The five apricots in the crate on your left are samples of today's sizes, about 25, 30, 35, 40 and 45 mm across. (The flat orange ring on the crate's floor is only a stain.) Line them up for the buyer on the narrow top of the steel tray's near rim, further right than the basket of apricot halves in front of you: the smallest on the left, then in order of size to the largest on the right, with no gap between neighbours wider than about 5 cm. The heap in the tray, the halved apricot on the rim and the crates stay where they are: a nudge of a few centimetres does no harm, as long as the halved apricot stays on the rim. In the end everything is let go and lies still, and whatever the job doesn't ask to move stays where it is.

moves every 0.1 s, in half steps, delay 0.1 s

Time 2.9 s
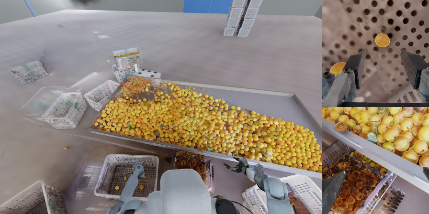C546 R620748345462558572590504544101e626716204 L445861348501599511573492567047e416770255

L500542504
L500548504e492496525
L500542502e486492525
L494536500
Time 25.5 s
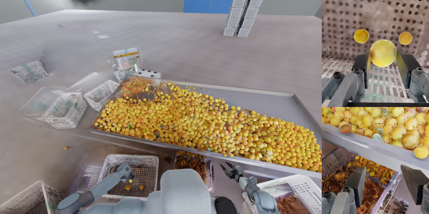C546 R610755340466545582593501538050e614703192 L424825330499600505600501508033e376707264

R373510489500464502500 L616428525510506475490
R373512491500464502500 L620430525510506471490
R373516495502464502500e547516537 L618432525512504469504
R372518500502466502500e556524550 L620432527511504465500
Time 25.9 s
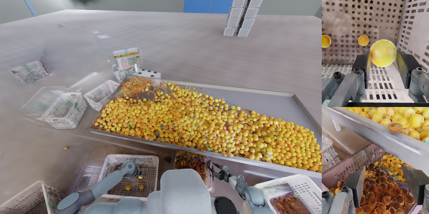C546 R585758338447545572581501559051e621702197 L449811335518598511598482505032e376708265

R372518504502466504500 L618434523511506463500
R372522504500464502500 L618434525513506461500
R378526505500466502500 L618438521513506459500
R378528507500466502500 L616440521513506459500
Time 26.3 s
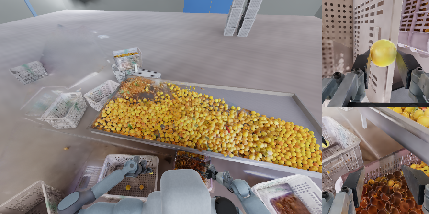C546 R560763339431544557564501577051e635706213 L474798340545588517589455499033e376709267

R380532509500466502505 L612446520513506459490
R384536511502468502505 L608446520513506457490
R398536510500472502500 L594456517511504461504
R410536507498472500500 L580464518510504467500
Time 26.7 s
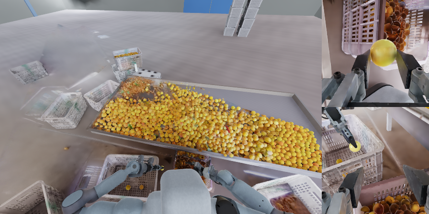C546 R535768341419542540545501589055e650703248 L498786344570568522571430490032e377714270

R430534509500478498500 L563472511506504473500
R448534506500482496500 L549478510506502477500
R464526501498488498500 L533488508505502486500
R476514504500492498500 L520494504501502492500
